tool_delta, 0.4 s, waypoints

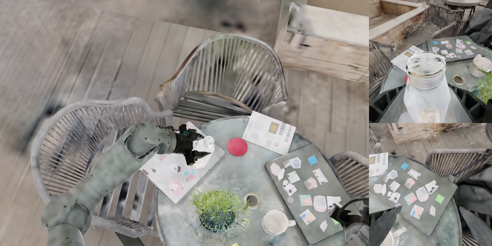R 543 1036 205, 33 81 48, 82 0 -57, 82. L 95 1040 440, 80 57 17, 21 0 -98, 49. Camera 1313, 2 89 46, 100 -2 0

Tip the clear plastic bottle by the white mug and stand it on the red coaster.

R500500500500500500500 L539507537498494507486
